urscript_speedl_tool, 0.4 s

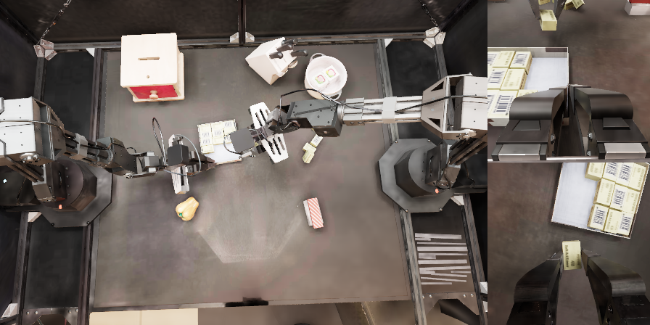R 24 860 243, -41 91 -3, -41 -15 90, 19. L -88 890 196, 90 43 13, 15 -1 -99, 1. Camera 917, 0 98 22, 100 0 0

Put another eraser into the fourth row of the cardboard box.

speedl(in_tool([0.093, 0.009, 0.018, -0.21, -0.01, 0.30]), a=5) # right
rq_move(234) # right
speedl(in_tool([0.000, 0.000, 0.000, 0.00, 0.00, 0.00]), a=5) # left
rq_move(255) # left
